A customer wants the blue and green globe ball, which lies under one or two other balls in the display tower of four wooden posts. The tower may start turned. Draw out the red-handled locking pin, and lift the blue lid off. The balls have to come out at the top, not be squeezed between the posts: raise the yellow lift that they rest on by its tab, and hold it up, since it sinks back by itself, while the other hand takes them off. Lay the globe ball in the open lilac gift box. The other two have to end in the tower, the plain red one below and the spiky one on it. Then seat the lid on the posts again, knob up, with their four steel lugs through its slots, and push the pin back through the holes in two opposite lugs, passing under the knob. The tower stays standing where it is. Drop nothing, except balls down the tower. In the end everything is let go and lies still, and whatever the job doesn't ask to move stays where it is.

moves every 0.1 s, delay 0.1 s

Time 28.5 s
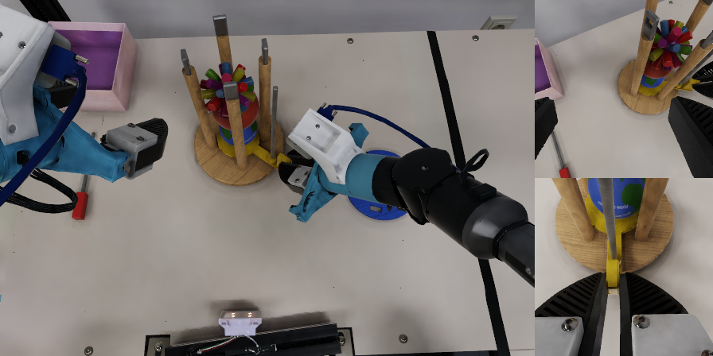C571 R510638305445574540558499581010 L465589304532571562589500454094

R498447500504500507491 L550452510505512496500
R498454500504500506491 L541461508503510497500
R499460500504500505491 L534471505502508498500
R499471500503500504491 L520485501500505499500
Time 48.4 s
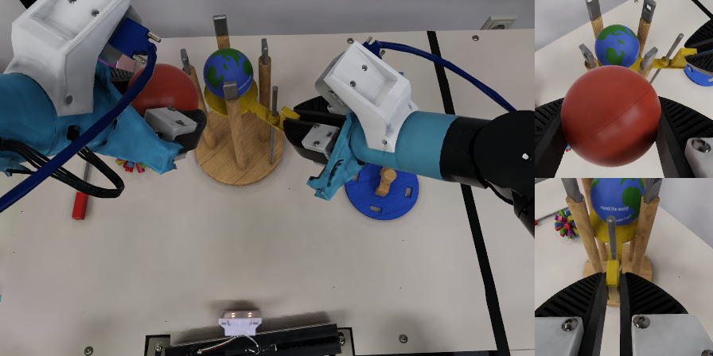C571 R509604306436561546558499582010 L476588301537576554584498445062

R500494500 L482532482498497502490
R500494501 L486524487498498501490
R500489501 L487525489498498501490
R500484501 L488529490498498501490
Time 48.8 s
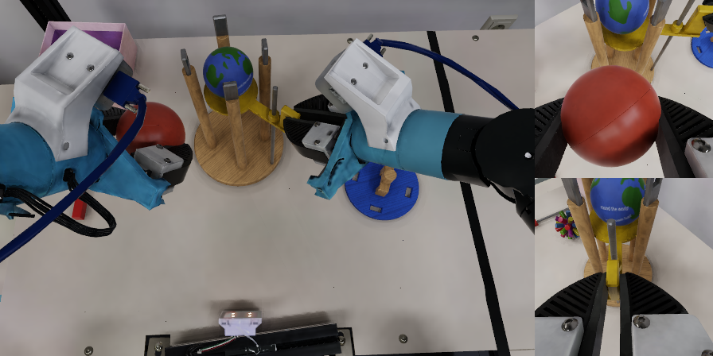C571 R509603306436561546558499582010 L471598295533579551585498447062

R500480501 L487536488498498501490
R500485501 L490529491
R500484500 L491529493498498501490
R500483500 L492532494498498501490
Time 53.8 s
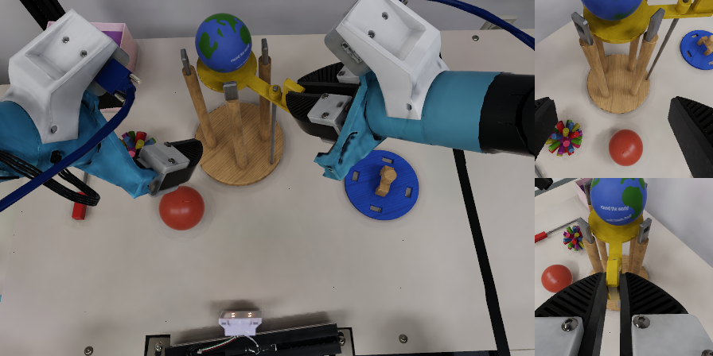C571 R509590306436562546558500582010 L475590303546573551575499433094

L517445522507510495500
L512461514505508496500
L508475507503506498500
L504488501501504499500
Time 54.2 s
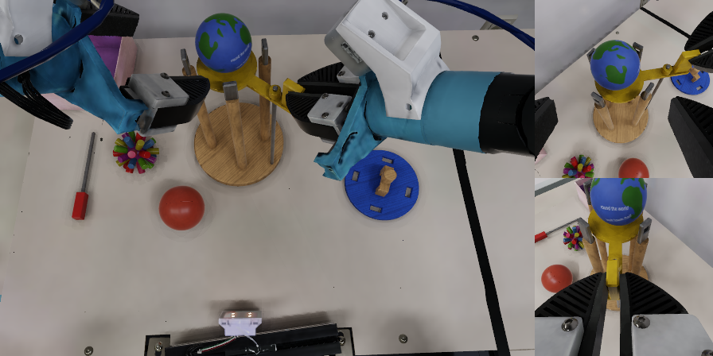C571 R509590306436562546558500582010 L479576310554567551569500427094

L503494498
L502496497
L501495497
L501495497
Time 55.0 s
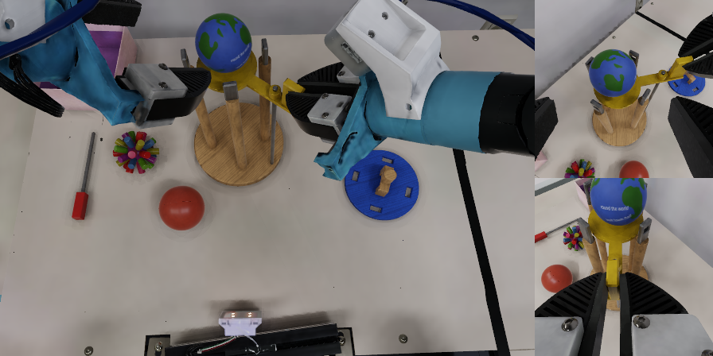C571 R509590306436562546558500582010 L479574310555566550567499426094

hold
L508509508500496500500
L516518517500493500500
L515518518500493500500
L516524522500493501490
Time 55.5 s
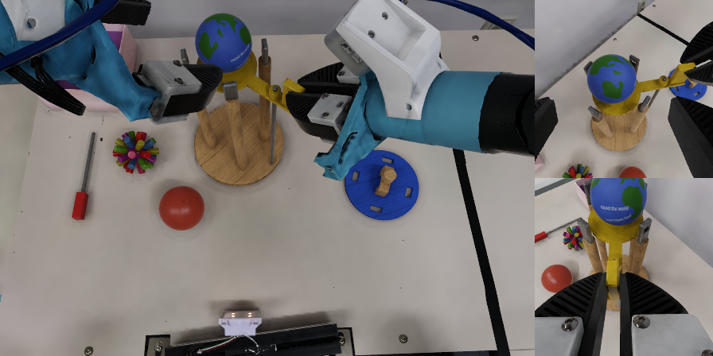C571 R509590306436562546558500582010 L482576312554566552570499428094

L517527524500493501490
L516524521501493500494
L515524520501495500500
L514522519501497501500
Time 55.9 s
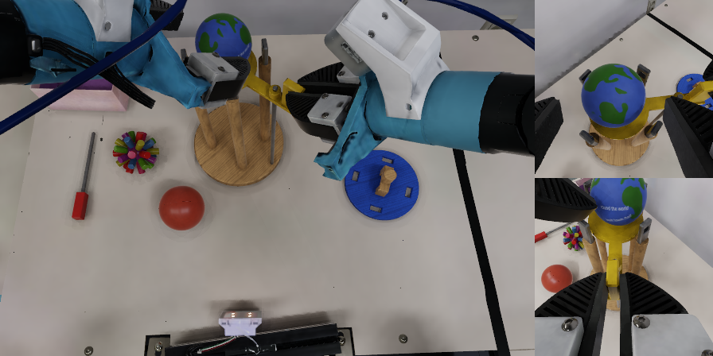C571 R509590306436562546558500582010 L488585319550567555574499433085

L512518517
L510514513
L506505509
L503498505
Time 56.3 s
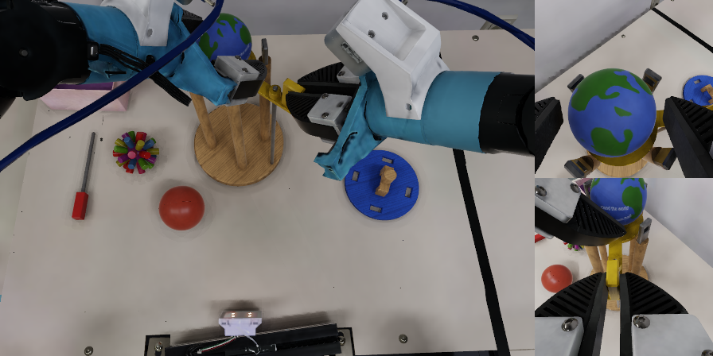C571 R509590306436562546558500582010 L492592323549568554575498434085

L501494504503499499460
L501494503503499499460
L500483502503499500460
L500473502502499500460
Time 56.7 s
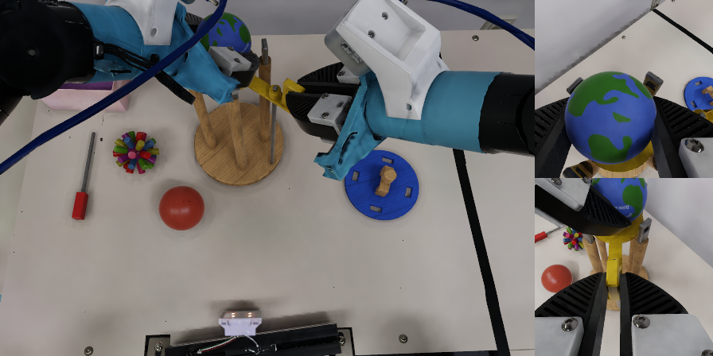C571 R509590306436562546558500582010 L492591324549568555575498434054

L500464501502499500460
L500460500502500500460
L499472498501500501460
L499485498
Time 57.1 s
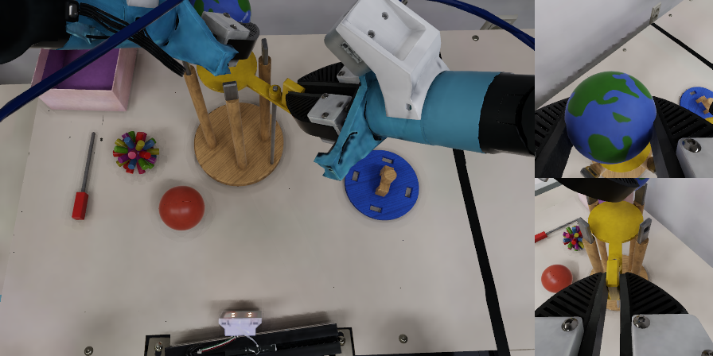C571 R509590306436562546558500582010 L492578324550566556575499434054

L499496499
hold
hold
hold
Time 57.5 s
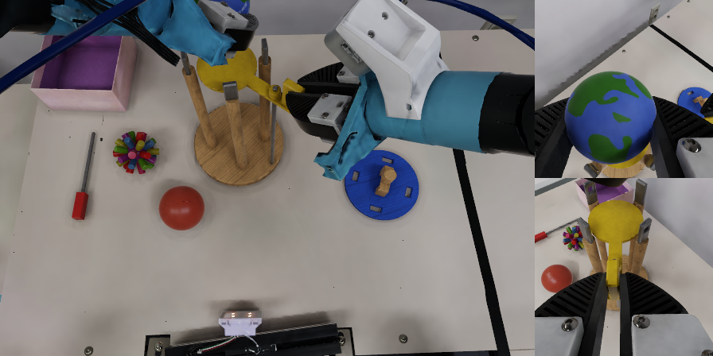C571 R509590306436562546558500582010 L492577324550567555575499434054

hold
hold
hold
hold
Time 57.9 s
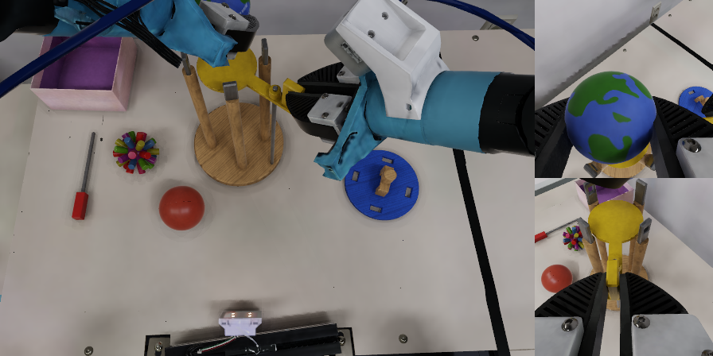C571 R509590306436562546558500582010 L492578324549567556575500434054

hold
L486500507500498502490
L473501514501497504490
L473502514501497505490
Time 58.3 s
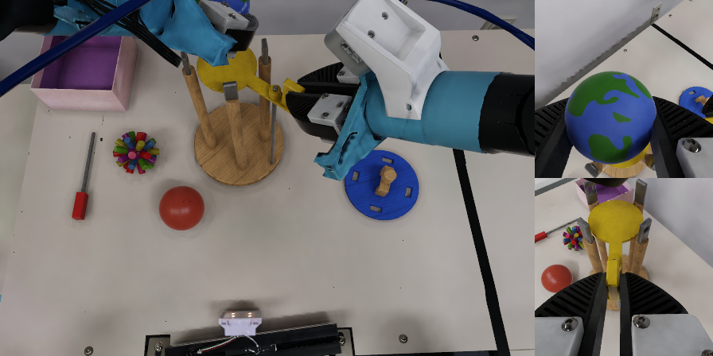C571 R509590306436562546558500582010 L490577325548567557576501435054

R500501500 L467506517501497507490
R500502500 L464508518500496508490
R501502500 L460510520500496509490
R500502500 L468508515500497507490
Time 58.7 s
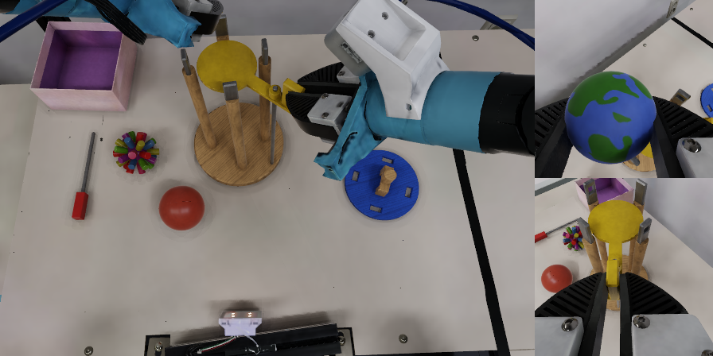C571 R509590306436562546558500582010 L479578331540570559579507439054

R500509500 L468510515500497507490
R500516500 L465511517499497507490
R500521500 L461513519499497508490
R500516500 L469511515499498506490
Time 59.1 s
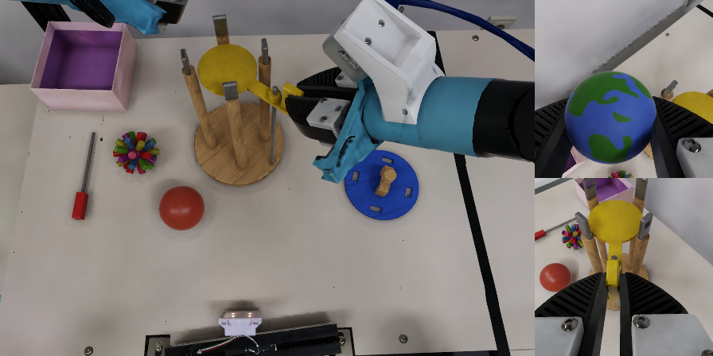C571 R509592306436562546558499582010 L470580335534572561580511441054

R500520500 L468513515499498507490
R500526499499500499491 L466515516499497507490
R501532500 L463517518499497508490
R500525499 L469514514499498507490
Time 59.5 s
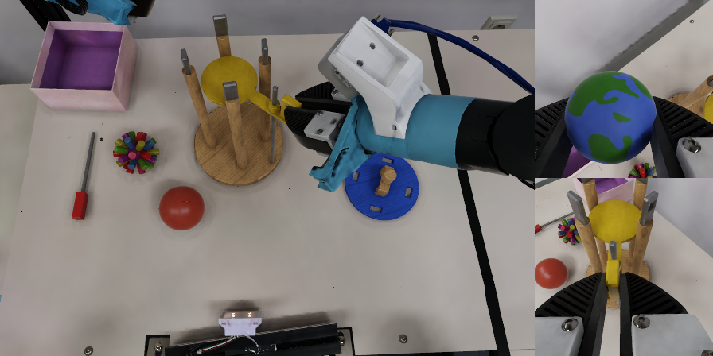C571 R509600306436562546558499581010 L459585341527575561581517444054

R500527499 L469515514499498507490
R500530499498500498491 L467517515499498507490
R500534499497500497491 L463520517498498508490
R500527499498500498491 L471516513499498506490
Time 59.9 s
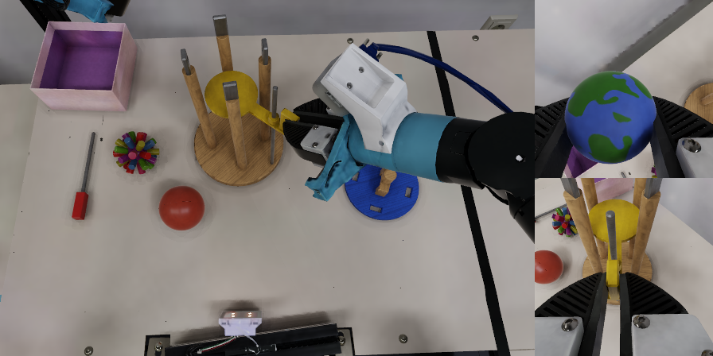C571 R509608306438563546558499581010 L449590346520577561581522446054

R500527499498499498491 L470518514499498506490
R500529499497499498491 L469520515498499507490
R500533499497499497491 L466524518498499508490
R500526499497500497491 L472519514499499506490
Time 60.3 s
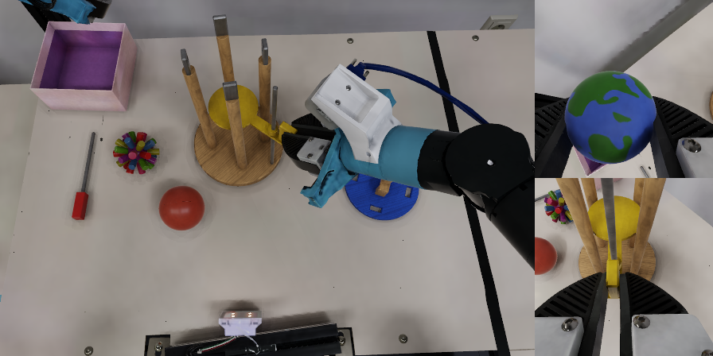C571 R510617306439566544558499581010 L440597351513580559580526446054

R499526499497500497491 L472520513499499506490
R499528499497500498491 L471522514499499506490
R499532499497499497491 L468527516499500508490
R499524498 L475522513499500506490
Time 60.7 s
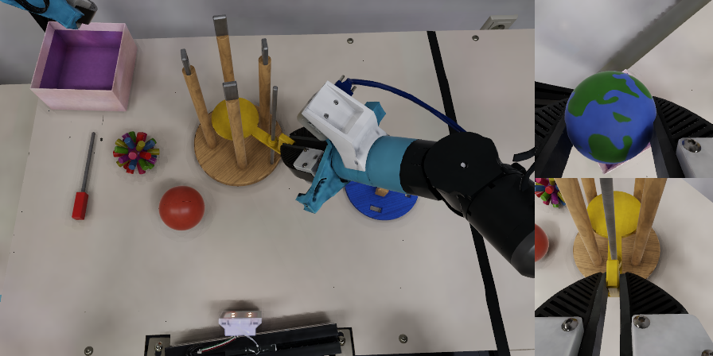C571 R510626305442570542558499581010 L431604354508582557579530446054

R499523498498500498491 L476524512499500506490
R499526498498500498491 L476528512499501506490
R499531498497499498491 L474533513498501507490
R499523498498499498491 L480528509498501506490
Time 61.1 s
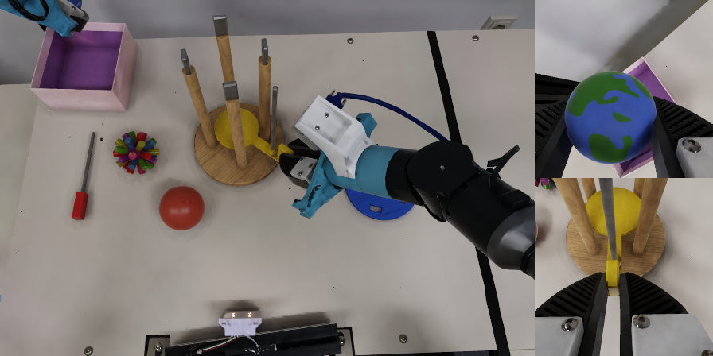C571 R510634305444572541558499581010 L425612358503583556576534445054

R498522498498499499491 L482531506497501506490
R498523498498499499491 L484533505497502506490
R498518498 L488525504498502505490
R498509498 L492518502499501503490
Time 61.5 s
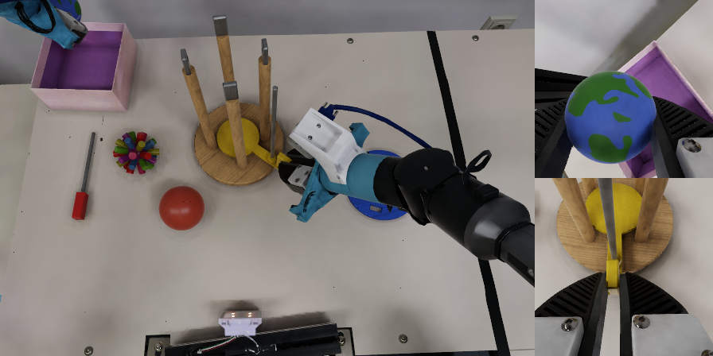C571 R510642305446574539558499581010 L421621360499584554573537443054

R504495494499499500531 L494509500
R509486490499499500531 L495504499
R508486490499499501523 L495503499
R505487486498498502506 L496502499
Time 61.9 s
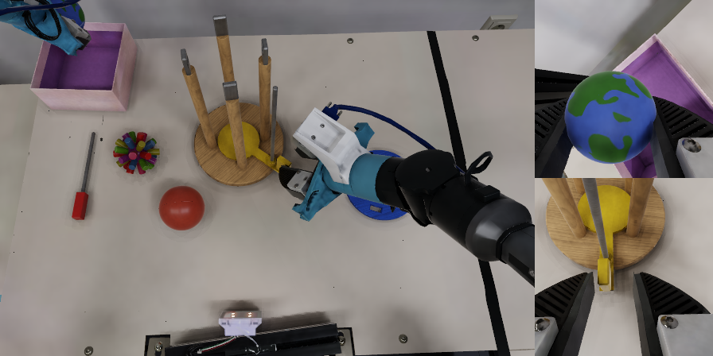C571 R513640307449575542560496580036 L420623361499584554573538443054

R503489482497497503500 L496501499
R502490479496496503500 L497499499
R501493478495495502500
R500497477494495502500
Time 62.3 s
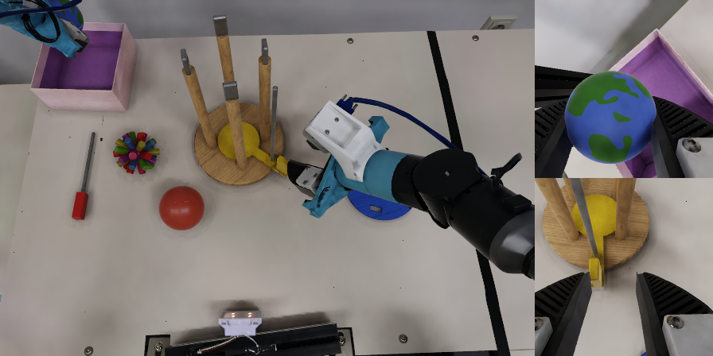C571 R516634307449573546562494579040 L419624360498585553573538443054

R500498477494495502500 L500498500
R500498478494495502500
R498500479494495502500
R498502479494496502500
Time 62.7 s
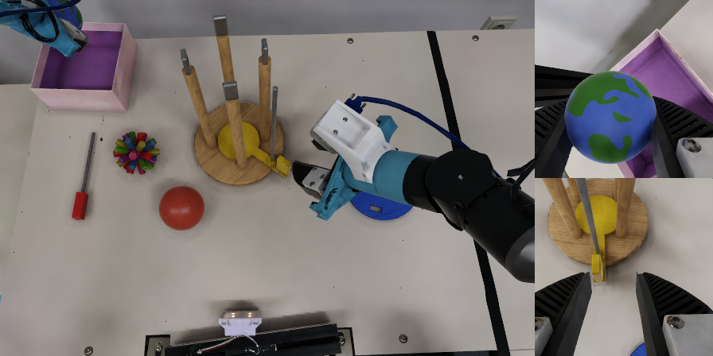C571 R518632305449573545561494579040 L419624360498584554573538443054

R498501480494496502500
R498502481494496502500
R497504481494495501500
R496505482494495501500
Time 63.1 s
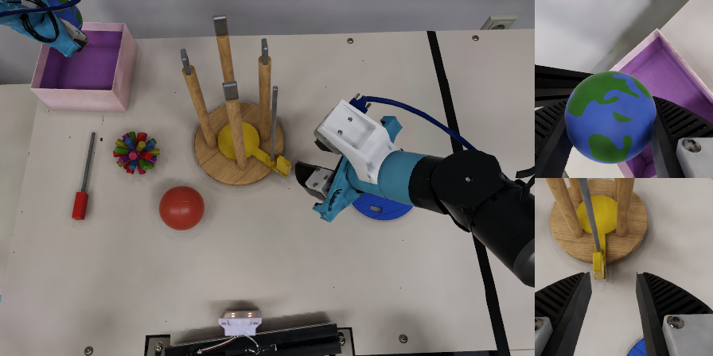C571 R518631305449573545561495579040 L419624360498584553573538443054

R495505482495495502500
R495504483495496502500
R495504483495496502500
R495504485495496502500
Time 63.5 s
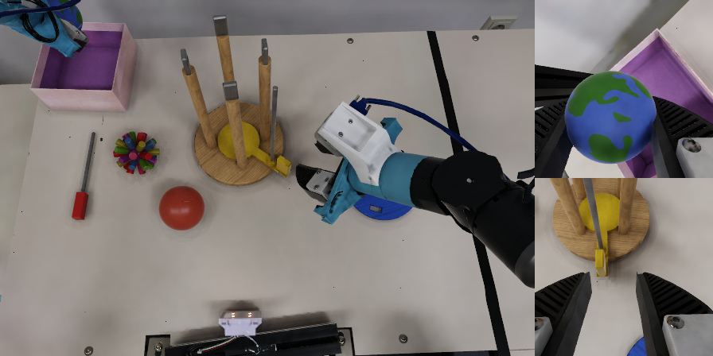C571 R518632303448574543560496580040 L419624360498584553573538443054

R497503490497497501500
R498502494
R499501498
hold
